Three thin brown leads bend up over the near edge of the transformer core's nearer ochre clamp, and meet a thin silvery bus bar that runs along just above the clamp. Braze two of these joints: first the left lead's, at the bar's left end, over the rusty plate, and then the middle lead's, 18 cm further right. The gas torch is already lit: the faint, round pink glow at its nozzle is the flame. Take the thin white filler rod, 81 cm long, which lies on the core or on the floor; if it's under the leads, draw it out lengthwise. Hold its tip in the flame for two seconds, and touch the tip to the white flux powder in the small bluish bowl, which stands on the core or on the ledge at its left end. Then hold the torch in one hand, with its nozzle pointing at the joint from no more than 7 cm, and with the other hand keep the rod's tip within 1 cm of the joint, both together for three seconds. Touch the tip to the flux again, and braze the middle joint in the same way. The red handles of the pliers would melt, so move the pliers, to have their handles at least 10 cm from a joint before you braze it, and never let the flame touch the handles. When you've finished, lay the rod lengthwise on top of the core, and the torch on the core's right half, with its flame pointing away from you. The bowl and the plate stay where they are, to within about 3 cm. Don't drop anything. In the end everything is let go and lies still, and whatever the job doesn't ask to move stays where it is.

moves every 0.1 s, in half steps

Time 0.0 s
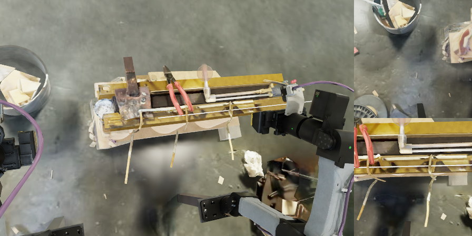C568 R625669297490588546598501519093 L456669268492589545599500516093

R517520512500516500460
R536542521500532500460
R549556531502546500460
R563552538508556499464
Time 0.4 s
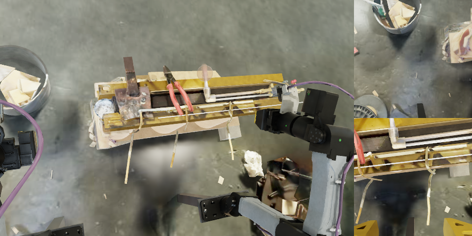C568 R629679299495590542600502507036 L456669268492589545599500516093

R566542544512560497474
R566538546514560495492
R568538547514562495500
R570544549513562495500
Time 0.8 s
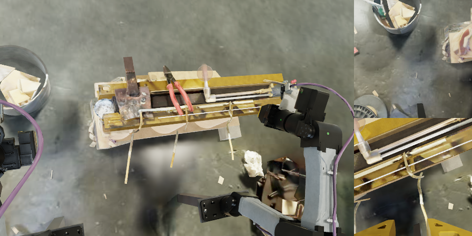C568 R637687304508590544598501479019 L456669268492589545599500516093

R572550549511564495500
R572552549509564495500
R572552547509564495500
R572552545511564495500
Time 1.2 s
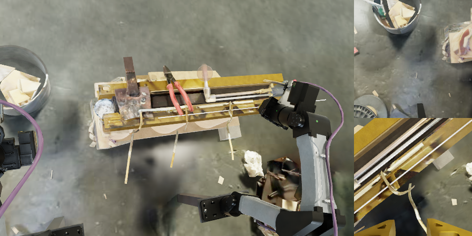C568 R646697310521590539588500453019 L456669268492589545599500516093

R572554543511564493500
R573554541509564493500
R574554541509564493500
R575554537509564493500
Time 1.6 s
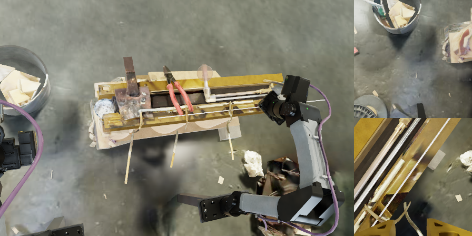C568 R654708315532589532571500430019 L456669268492589545599500516093

R575552537509564493500
R573550537509564493500
R556526529509548493500
R553514531511544491500
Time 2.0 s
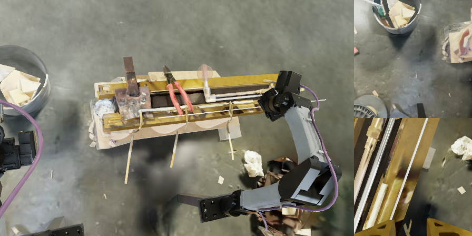C568 R662719319539590521551498414019 L456669268492589545599500516093

R551506531511542491500
R553512531509540491500
R544510520505532490500
R539508514505528490500
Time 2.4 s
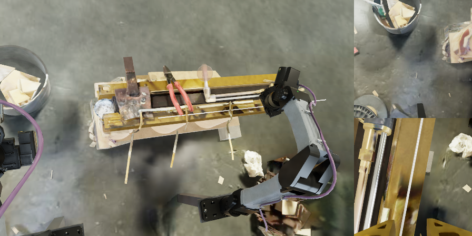C568 R666723322543589517538500407019 L456669268492589545599500516093

R535502513505526490500
R537502515505524492500
R535504513503522492500
R533504511501520492500
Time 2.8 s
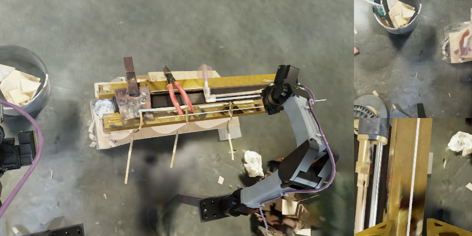C568 R669725324545588515529501404019 L456669268492589545599500516093

R531502511501520492500
R529502509501518492500
R530504505499518492500
R526502500499514492500
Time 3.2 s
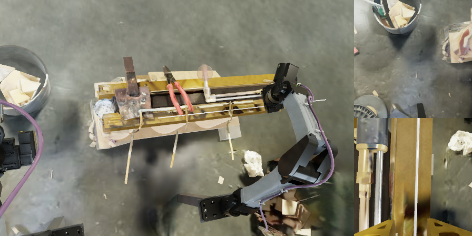C568 R670727325546588513524502403019 L456669268492589545599500516093

R522498500497512494500
R520494498497508494500
R518492498497508494500
R519494494497506494500
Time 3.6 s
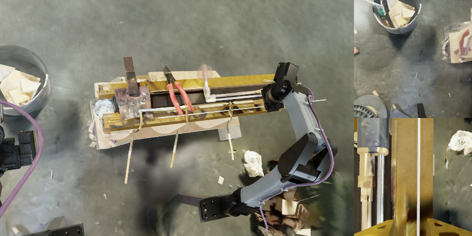C568 R671727326546588513522503402019 L456669268492589545599500516093

R517496494497506494500
R515496493497506494500
R510498497496504496500
R504500496
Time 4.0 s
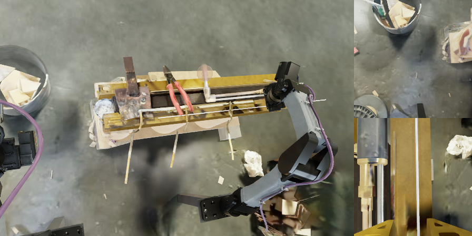C568 R673726326549586512519502402019 L456669268492589545599500516093

R501500494
R499502494
R498502496
hold
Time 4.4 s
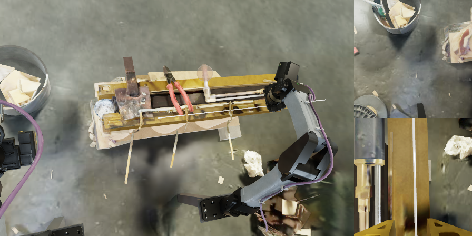C568 R673726326549586510519501402019 L456669268492589545599500516093

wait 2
R498528498
R496550496498500500500
R496554496
R496562496
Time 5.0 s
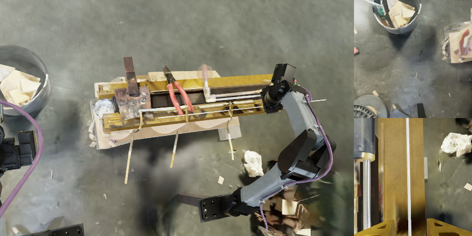C568 R673732324549587507519498402019 L456669268492589545599500516093

R496552502
R498546504504500496500
R497540506
R497538506
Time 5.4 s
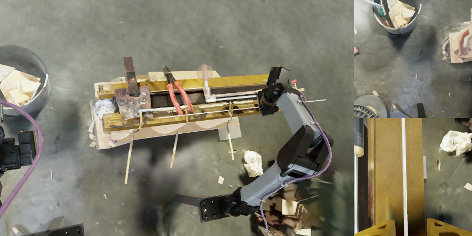C568 R673737324549587507518497402019 L456669268492589545599500516093

R495532506
R495530506
R496524504
R494526501
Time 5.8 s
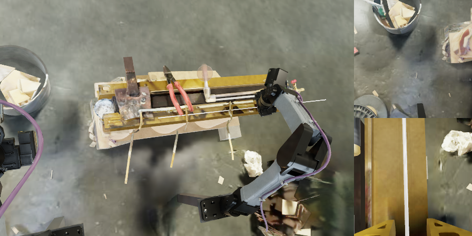C568 R673740324550586507518498402019 L456669268492589545599500516093

R494528501
R494528501
R494524501
R494518501
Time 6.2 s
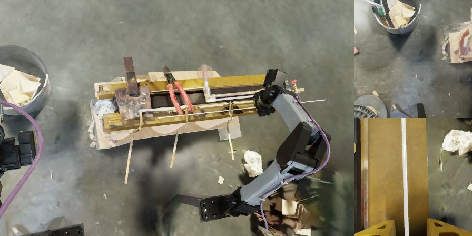C568 R673742324550586507518498402019 L456669268492589545599500516093

R494514499
R494514499
R496510500
R498504504
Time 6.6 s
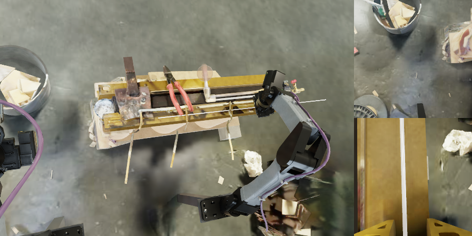C568 R673743324550586508518499402019 L456669268492589545599500516093

R496504502
R496504500
R496504498
R496504498
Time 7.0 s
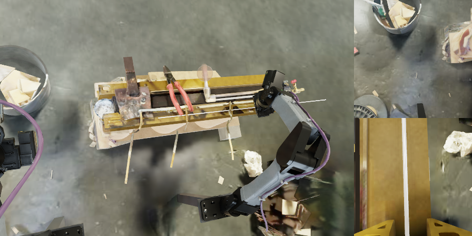C568 R674743324551586508518499402019 L456669268492589545599500516093

R496504498
R496504498
R496504498
R496504498
R496504498
R496504498498500502481
R496504498498500502481
